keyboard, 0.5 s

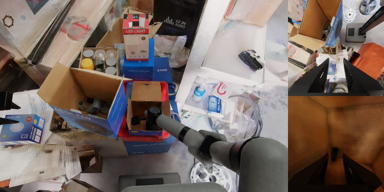R 43 968 314, -2 96 -29, 2 29 96, 40. L -382 496 212, 40 89 20, 11 17 -98, 40. Camera 1023, 0 87 48, 100 0 0

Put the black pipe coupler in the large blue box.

R> d4 f10 s8 k2 e1 l2 x1
